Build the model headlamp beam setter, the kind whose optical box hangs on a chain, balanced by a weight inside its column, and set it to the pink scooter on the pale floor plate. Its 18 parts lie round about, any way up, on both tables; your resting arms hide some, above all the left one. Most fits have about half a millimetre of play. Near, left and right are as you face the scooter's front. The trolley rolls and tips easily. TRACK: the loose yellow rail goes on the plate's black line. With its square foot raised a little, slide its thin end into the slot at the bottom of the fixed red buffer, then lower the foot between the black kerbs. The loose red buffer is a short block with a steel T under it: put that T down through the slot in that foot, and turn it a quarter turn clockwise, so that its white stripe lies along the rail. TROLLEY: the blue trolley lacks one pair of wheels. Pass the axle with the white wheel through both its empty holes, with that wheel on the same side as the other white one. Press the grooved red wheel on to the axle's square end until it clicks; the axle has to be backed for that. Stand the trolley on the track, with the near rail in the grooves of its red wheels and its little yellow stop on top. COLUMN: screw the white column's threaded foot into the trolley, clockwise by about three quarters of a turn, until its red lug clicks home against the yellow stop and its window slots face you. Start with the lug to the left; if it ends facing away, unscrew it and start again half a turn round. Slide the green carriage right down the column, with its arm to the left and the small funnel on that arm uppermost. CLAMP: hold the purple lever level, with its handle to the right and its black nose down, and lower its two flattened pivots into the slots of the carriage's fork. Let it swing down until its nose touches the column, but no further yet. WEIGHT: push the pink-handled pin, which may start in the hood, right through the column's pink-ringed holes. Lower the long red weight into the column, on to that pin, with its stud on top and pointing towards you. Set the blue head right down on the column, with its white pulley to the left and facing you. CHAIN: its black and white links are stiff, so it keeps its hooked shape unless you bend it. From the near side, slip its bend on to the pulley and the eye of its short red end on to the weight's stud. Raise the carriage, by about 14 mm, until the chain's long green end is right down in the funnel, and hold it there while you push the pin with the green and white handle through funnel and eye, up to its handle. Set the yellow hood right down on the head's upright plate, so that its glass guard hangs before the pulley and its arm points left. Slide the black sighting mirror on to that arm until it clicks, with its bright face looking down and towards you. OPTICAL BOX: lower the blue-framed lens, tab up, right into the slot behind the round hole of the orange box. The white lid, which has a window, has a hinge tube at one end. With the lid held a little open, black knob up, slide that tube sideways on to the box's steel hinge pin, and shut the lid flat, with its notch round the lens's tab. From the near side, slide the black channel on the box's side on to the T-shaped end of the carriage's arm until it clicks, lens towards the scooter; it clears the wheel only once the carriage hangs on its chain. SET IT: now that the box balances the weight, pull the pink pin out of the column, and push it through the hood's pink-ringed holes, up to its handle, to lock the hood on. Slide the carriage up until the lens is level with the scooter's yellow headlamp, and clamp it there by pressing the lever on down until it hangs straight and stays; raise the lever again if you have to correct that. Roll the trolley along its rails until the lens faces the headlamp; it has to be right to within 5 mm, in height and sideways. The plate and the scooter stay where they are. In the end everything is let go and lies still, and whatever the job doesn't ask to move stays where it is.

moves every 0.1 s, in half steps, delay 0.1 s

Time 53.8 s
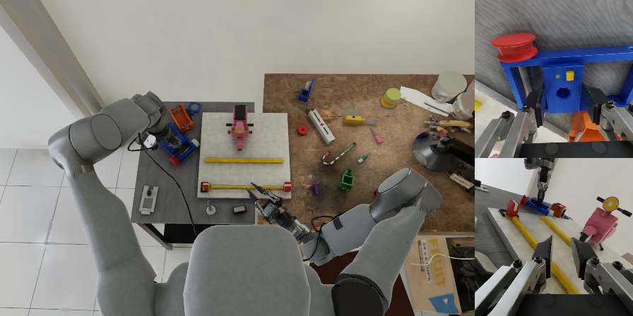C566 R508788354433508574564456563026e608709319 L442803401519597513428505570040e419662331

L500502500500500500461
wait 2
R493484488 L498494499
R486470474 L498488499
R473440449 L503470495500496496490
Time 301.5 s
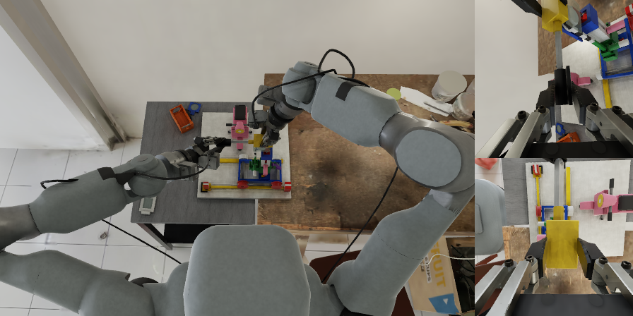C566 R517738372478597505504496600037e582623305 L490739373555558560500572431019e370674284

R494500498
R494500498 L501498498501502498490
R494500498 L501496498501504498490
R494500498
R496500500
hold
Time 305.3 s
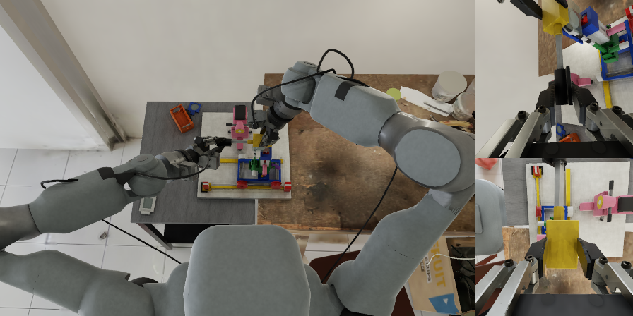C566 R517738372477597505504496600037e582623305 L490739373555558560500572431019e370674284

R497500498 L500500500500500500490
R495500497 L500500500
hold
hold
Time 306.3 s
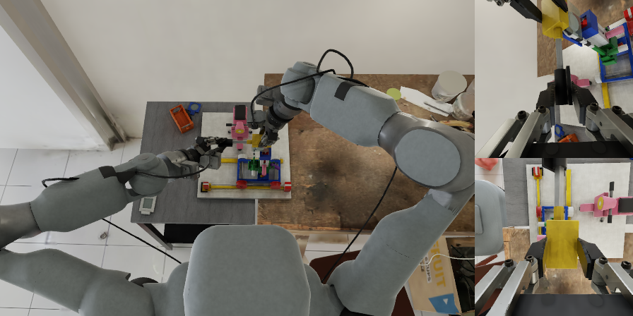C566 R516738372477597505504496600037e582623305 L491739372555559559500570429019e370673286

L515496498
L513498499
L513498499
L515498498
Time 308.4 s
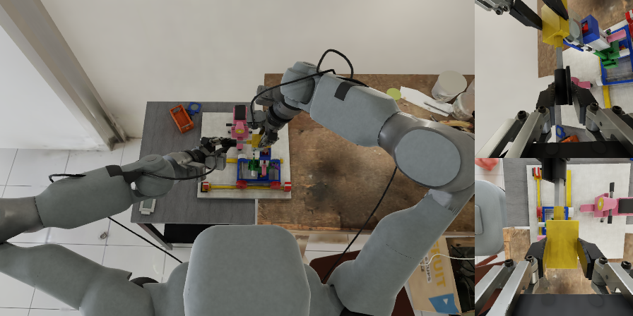C566 R516738371477597505504496600037e582623305 L494739372554559560500572430019e372671289

L513494491
L515494491
L520494491
L524494492
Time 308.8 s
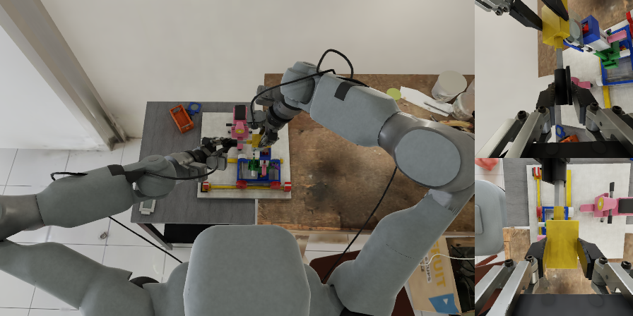C566 R516738372477597505504496600037e582623305 L495739372553559561500572430019e373668290

L528492490
L524492489501506498490
R495500497 L526492488501506498490e513480513
R494500498 L532490487502506497490e515476517
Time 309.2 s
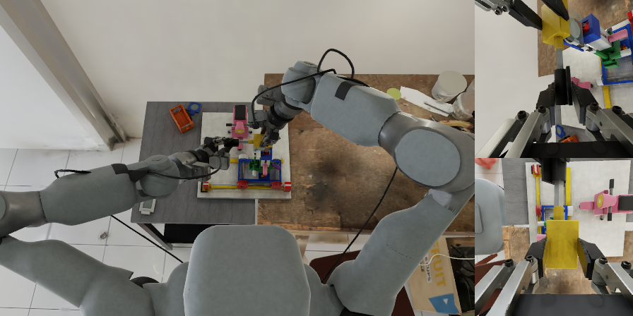C566 R517738372478597505504496600037e582623305 L496739373552559561500572430019e375668292

R492500497 L529490488502506497490
L520494491
L523494491
L521494490
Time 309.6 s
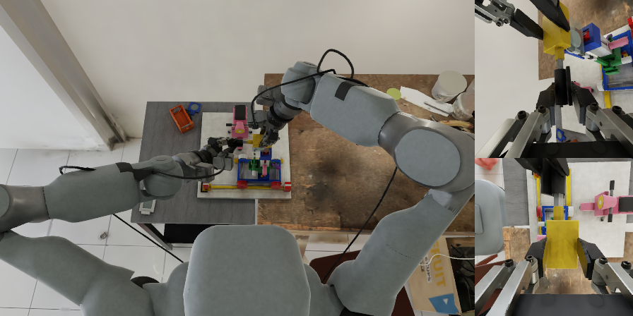C566 R516738372477597505504496600037e582623305 L499739372553559561500572431019e377665295

L523494491e514480511
L525494490e518474516
L521494490
L517494492
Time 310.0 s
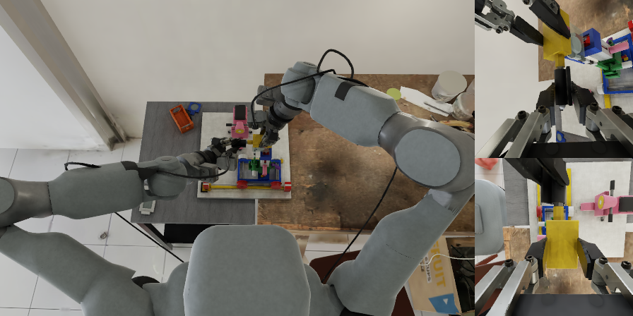C566 R516738371477597505504496600037e582623305 L501739372553559561500572431019e379662297

L517494492
L517494492
L514494493e508488503
L513492491e506488502
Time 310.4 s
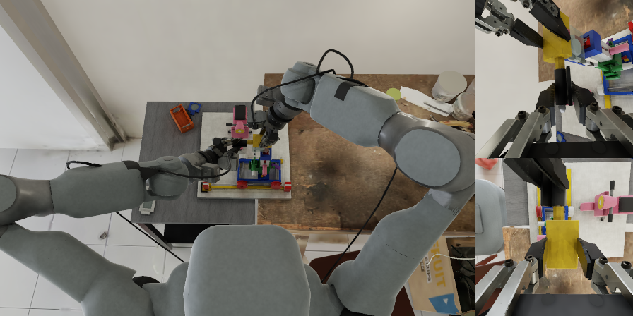C566 R516739372477597505504496600037e582623305 L502739372553559561500572431019e380661298

L513492491
L513494491
L513494491
L514494490
L514492490
R498498499500500500514 L509496494501504498540
R498498499500500500509 L504498498501504498540
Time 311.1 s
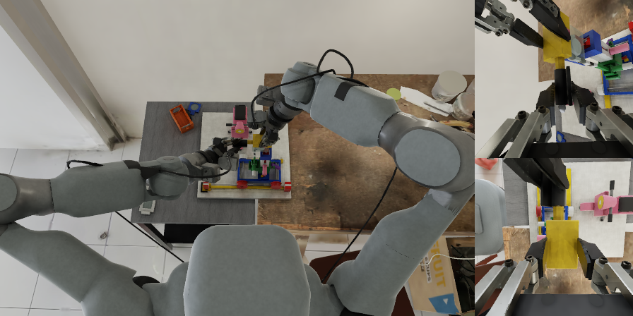C566 R516739371477597505504496600037e582623305 L503738372554558561500572431023e381660298

R500498500500500500507 L501500498500504500540
R503500502 L498502499498502499525
R503500502 L500498500498500499511
R503500502 L499500497500500500505
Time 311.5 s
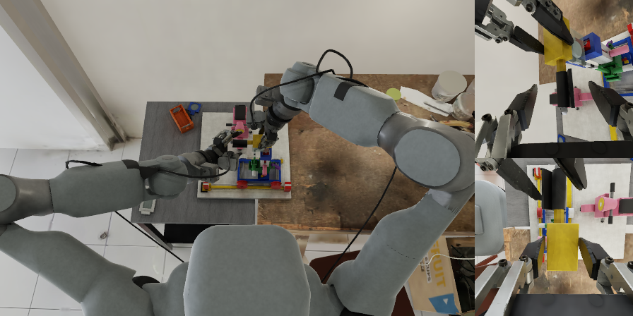C566 R515738371477597505504496600045e582623305 L503738372555558560499572431066e380660298

R506490502 L504494491
R509482501 L506488483
R518462502 L497480472e493482477
R527448503 L484474469e484482459
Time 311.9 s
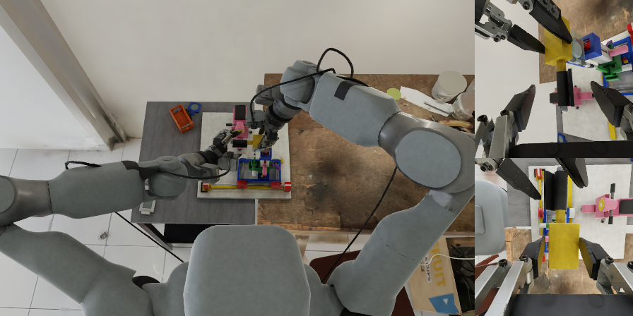C566 R516736370477597504503497600045e582622304 L502737371554558561499573431067e380659296

R536452504 L473480471500502504500
R538466503 L470484476497504508500
R527484503 L460510503499508521500
R513494501 L452534531501510532500
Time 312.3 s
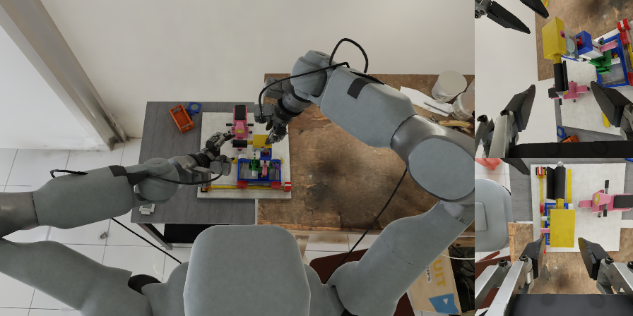C566 R521728370477597504504496600045e585620299 L496735366552563558491572431067e378655290

R506498502 L442560558499512542500
R506498502e493492493 L437574569498514551500
R506498502e492492495 L432580580499514554500
R508500503 L433580578499514554500
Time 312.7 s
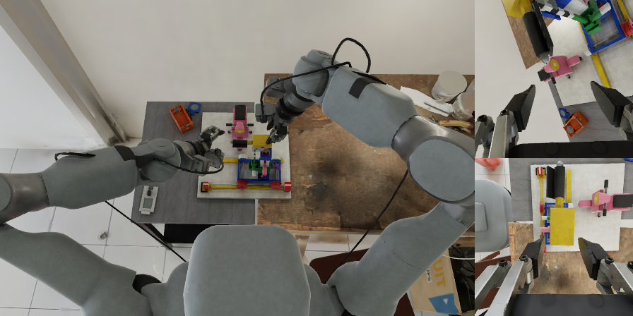C566 R521728370477597504503496600045e584619298 L485746377536576554465565433067e386648297

R506500502 L431584577497514553500
R506500502 L434584577497514553500
R506498502 L431584577499514554500
R506498502 L433586576499514554500
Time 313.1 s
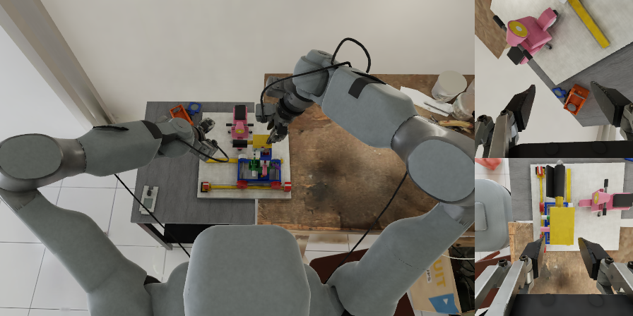C566 R521728370477597504504496600045e584619298 L472763393511585551436546438067e405641312

R506500502 L434586574497514553500e600532578
R506500502 L434586574497514553500e595550575
R506500502 L440578568498514548500
R506500502 L445572560497512546500
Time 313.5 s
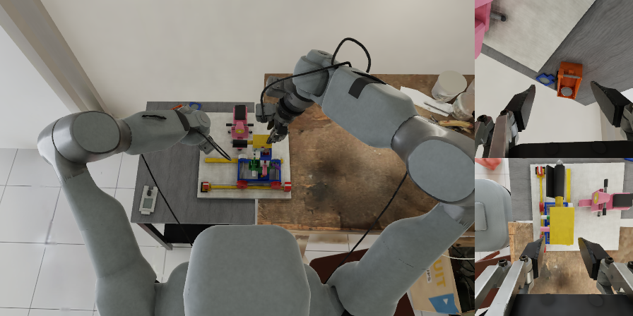C566 R521728370477597504504496600045e584619298 L458781409482584551417514447067e426648328

R506500502 L459550542498508532500e540558538
R504498500 L476534527500504519500e505550522
L492518509
L500508500
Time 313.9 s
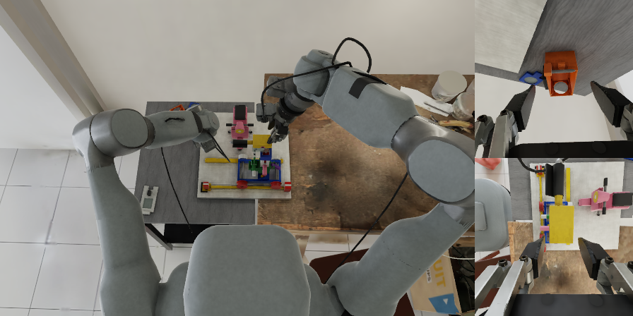C566 R522728371477597505504496600045e584619298 L451788416470580552413500450067e433656334

L502502497
L502502497
L502502497
L502502497
L502502497
L502502497
hold
L500516500
L497530501497500501500
L495540504
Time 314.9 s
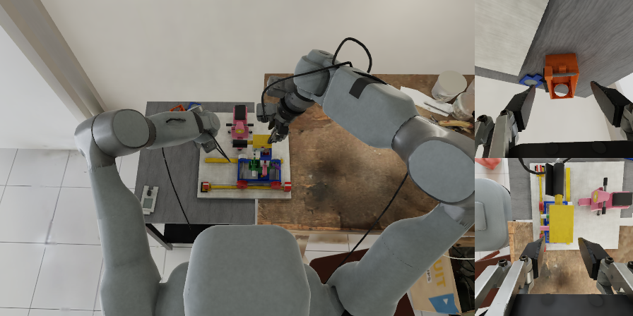C566 R522728371477597505504496600045e584619298 L452791415470581551413500450067e433659335

L493538507e477546509
L493534507e470548507
L496524502
L497516508
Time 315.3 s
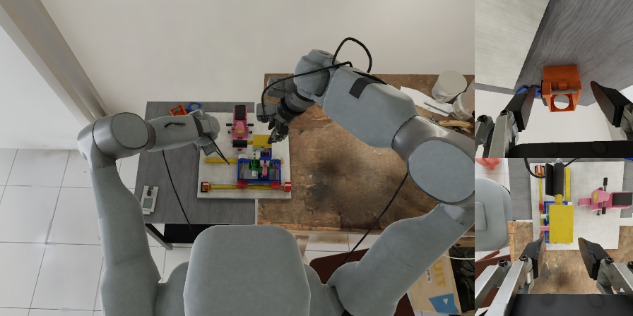C566 R522728371477597505504496600045e584619298 L451797416470581551413499450067e431666336

L492512512
L492512512e483524501
L494512510e478526500
L494514506
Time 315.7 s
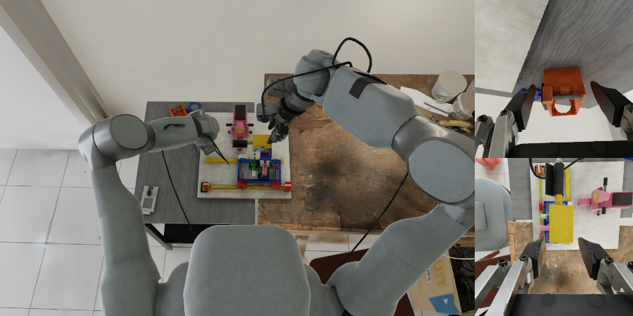C566 R522728371477597505504496600045e584619298 L450800418470581551413499450067e429670337

L495512508
L493510507
L496504507
Le489506498
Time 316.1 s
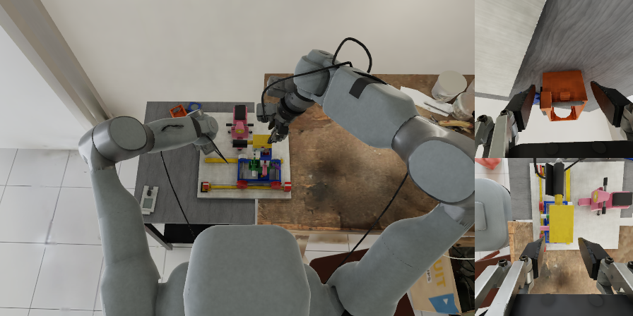C566 R522728371477597505504496600045e584619298 L450801419470581551413499450067e428672337

Le489506498
hold
hold
L497500501
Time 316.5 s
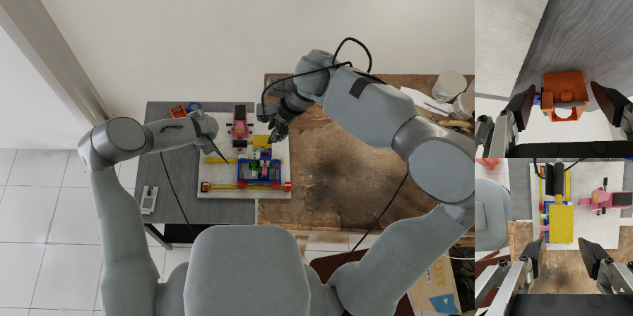C566 R522728371477597505504496600045e584619298 L450802419470581551413499450067e427673337

L496500500
L497498501
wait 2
L497500501498500499460
L496500502498500499460
L495498504500500500460
L498498503501500498460
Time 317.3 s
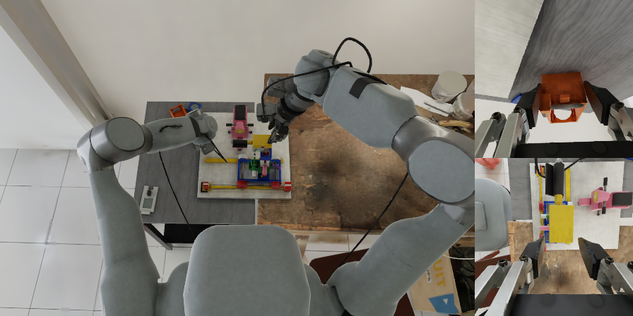C566 R522728371477597505504496600045e584619298 L449802419470581550413499450052e427674337

L499498502501500498460
L499498502500500500460
hold
hold
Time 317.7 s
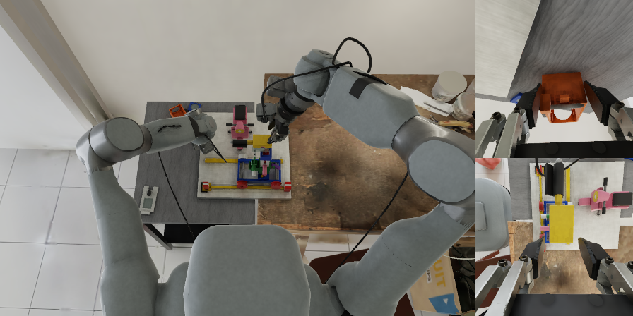C566 R522728371477597505504496600045e584619298 L449802419471581550413500450052e426673337

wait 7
L500494500
L500490500
L497478491500496500490
L497472479500494500490
L489474457500486500490e470486488
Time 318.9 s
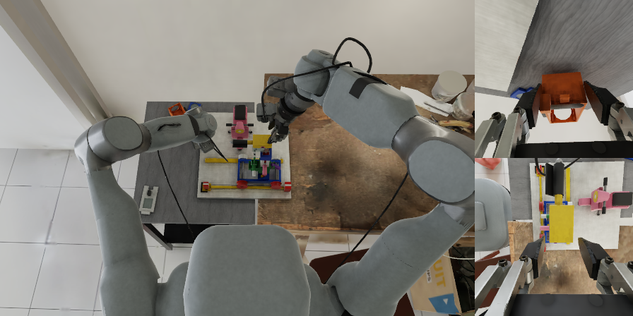C566 R522728371477597505504496600045e584619298 L448798419470581550414499449052e426672336

L484484435500480500490e464492486
L492496442499486497490
L496502447498488499490
L488502452498486499490
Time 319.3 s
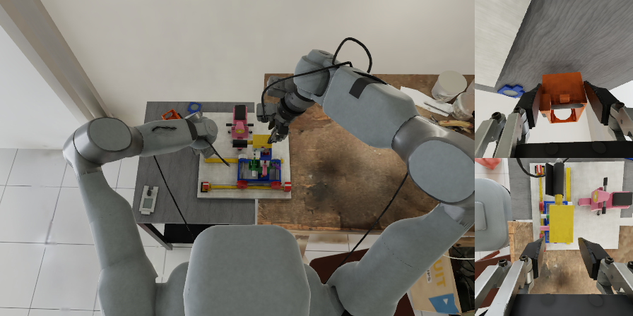C566 R522728371477597505504496600045e584619298 L445795409464581547421500439052e421669334

L490504456498488499490
L490504463500490500490
L493504470500492500490
L497504479
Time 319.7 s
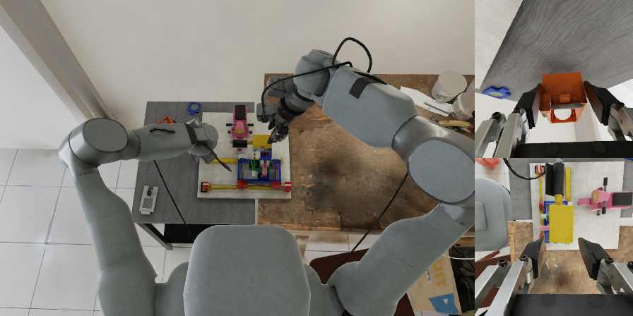C566 R522728371477597505504496600045e584619298 L443795402460581544426500433052e419669333

L498504485498496499490
L498506485
L496510483500496500490
L496512481
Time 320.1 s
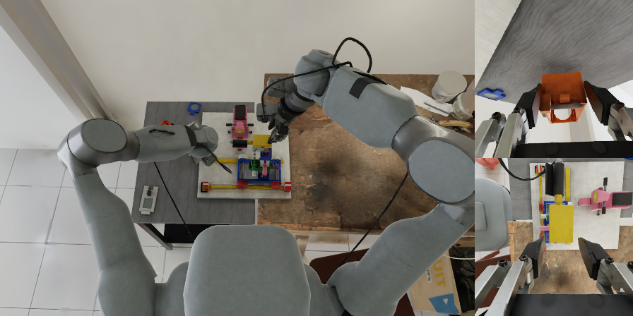C566 R522728371477597505504496600045e584619298 L443796400459581543428500430052e419669333

L497512482498496499490
L496512488e491514499
L497512493
L500508496
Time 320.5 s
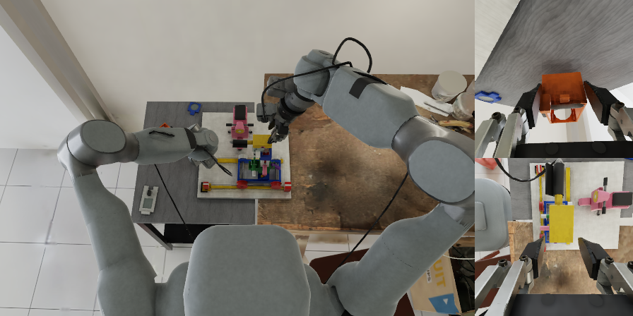C566 R522728371477597505504496600045e584619298 L442797397458581541429500429052e418670333

L499504497
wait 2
L498506499
L499508497
L501512498499500502490
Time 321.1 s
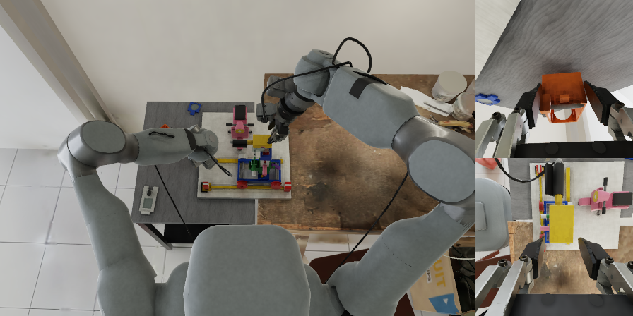C566 R522728371477597505504496600045e584619298 L442798397458581541430500429052e418671333

L501516498
L501512498498502503490
L499512497
L500512500
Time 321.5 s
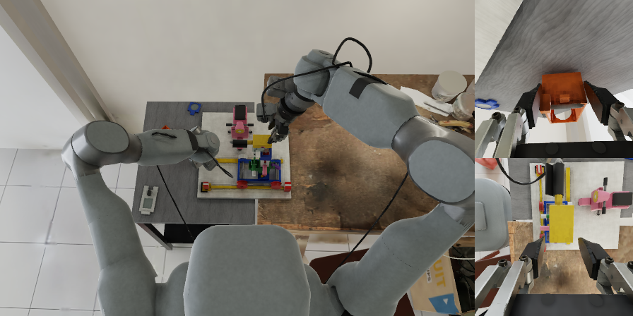C566 R522728371477597505504496600045e584619298 L442801397458581541429499429052e419673334

L498512499
L498510499
L498506499
L499504497
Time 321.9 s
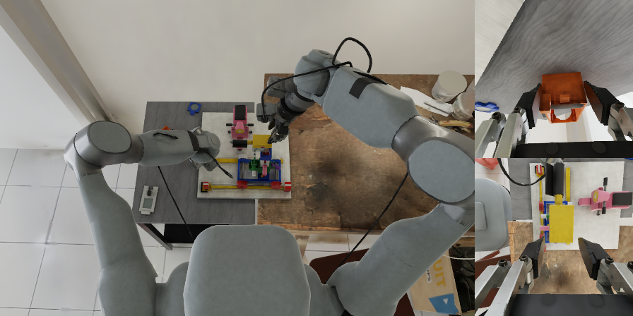C566 R522728371477597505504496600045e584619298 L442802397457581541429498429052e420674335

L500500500
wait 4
L500500500500500500514
L500500500500500500506
hold
hold
